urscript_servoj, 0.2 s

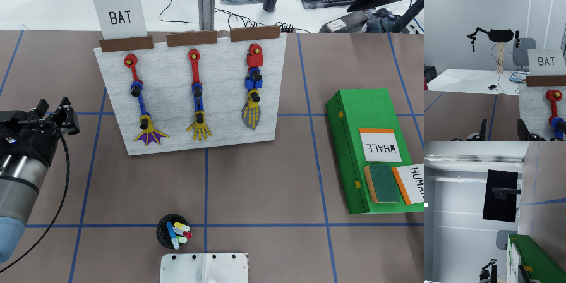R joints -48 -117 101 -169 50 -47, 222 -687 128, 100 4 6, 6 -6 -100, 32. L joints -16 -88 -135 -99 -32 -82, 462 326 331, 92 10 -37, 11 -99 0, 44. Camera 199 -14 797, 34 -2 -94, -1 -100 2
servoj([-0.8397, -2.0364, 1.7613, -2.9487, 0.8765, -0.8168]) # right
rq_move(163) # right
servoj([-0.2766, -1.5338, -2.3645, -1.7209, -0.5627, -1.4322]) # left
rq_move(128) # left

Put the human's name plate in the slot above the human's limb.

servoj([-0.9084, -2.0637, 1.7245, -2.9070, 0.8405, -0.7392]) # right
rq_move(165) # right
